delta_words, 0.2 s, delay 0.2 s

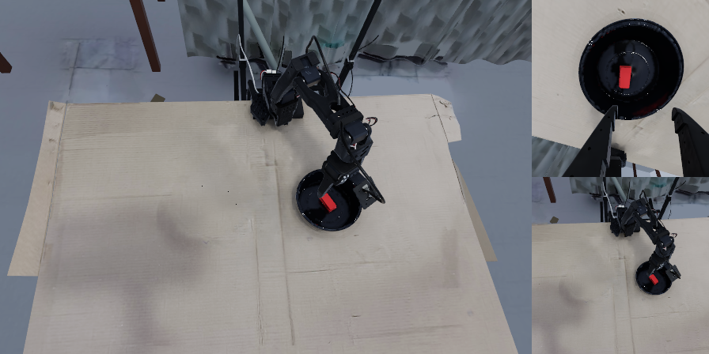R 183 606 273, 7 99 -12, -81 -2 -59, 46. Camera 702, 7 90 43, 100 -8 0

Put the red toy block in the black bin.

R up 3 away 1 tipaway 0 open 1
